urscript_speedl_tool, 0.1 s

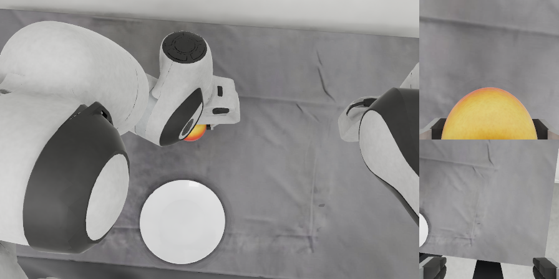R 282 632 274, 0 100 0, 100 0 3, 78. L -41 875 413, -1 100 0, 100 1 3, 67. Camera 951, 0 92 40, 100 0 0

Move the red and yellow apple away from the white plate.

speedl(in_tool([0.000, 0.000, 0.000, 0.00, 0.00, 0.00]), a=5) # right
rq_move(0) # right
speedl(in_tool([-0.056, -0.132, 0.000, 0.00, 0.00, 0.00]), a=5) # left
rq_move(47) # left
